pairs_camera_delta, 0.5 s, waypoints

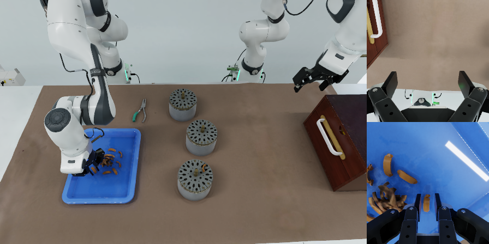R -356 193 882, -3 59 81, -69 57 -45, 23. L 427 -111 762, -4 47 88, -100 6 -7, 88. Camera 865, 3 -60 -80

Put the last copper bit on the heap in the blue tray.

R: position x=+86 y=-59 z=-79 rotation rx=-7.4 ry=+11.1 rz=+11.0 grip=-1
